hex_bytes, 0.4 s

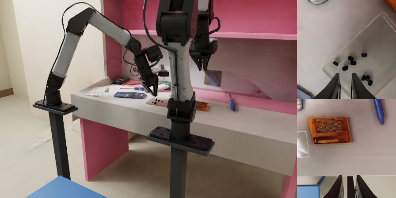R 214 176 929, 17 95 27, 86 -1 -51, 18. L 29 332 1090, 38 92 5, 37 -10 -92, 16. Camera 373, 0 31 95, 100 0 0

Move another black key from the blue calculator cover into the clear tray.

800800800800800800D4A6975005EF9CE5503A0D75
